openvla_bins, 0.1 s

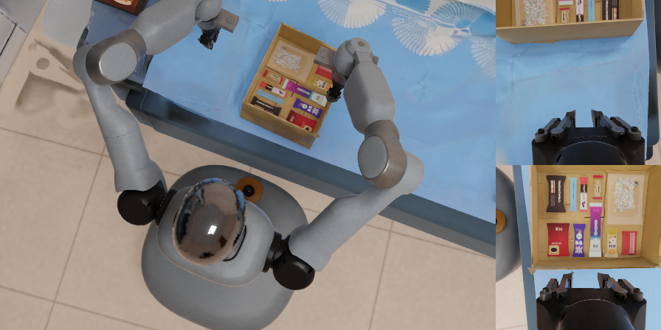R 259 -216 1617, -2 19 98, 42 -89 18, 40. L -112 -382 1674, 0 17 98, -42 89 -16, 26. Camera 1737, 0 -19 -98

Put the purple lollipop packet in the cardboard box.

127 128 129 128 128 128 99 128 128 128 128 128 128 65
